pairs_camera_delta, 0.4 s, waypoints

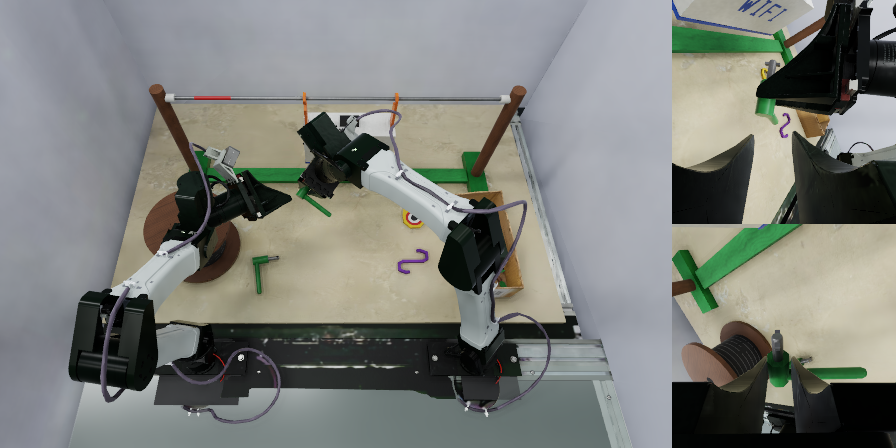R -65 -87 932, -31 -3 95, 77 58 27, 19. L -118 -57 897, 78 -45 43, 49 0 -87, 35. Camera 957, 1 -48 -88

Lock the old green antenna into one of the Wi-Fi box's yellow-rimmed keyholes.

R: position x=-15 y=-30 z=-16 rotation rx=+2.0 ry=+2.8 rz=+16.8 grip=-19 | L: position x=+3 y=+10 z=+12 rotation rx=-3.0 ry=-0.1 rz=-0.1 grip=+1
